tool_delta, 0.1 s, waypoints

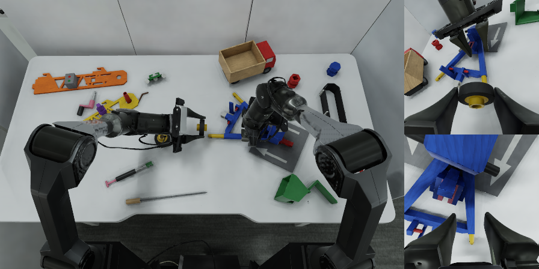R 117 800 355, -18 98 -2, -8 -3 -100, 38. L -18 770 360, 85 50 15, -6 39 -92, 49. Camera 847, -2 92 40, 100 2 0

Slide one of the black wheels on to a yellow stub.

R500500515500500498499 L499499500500500501457
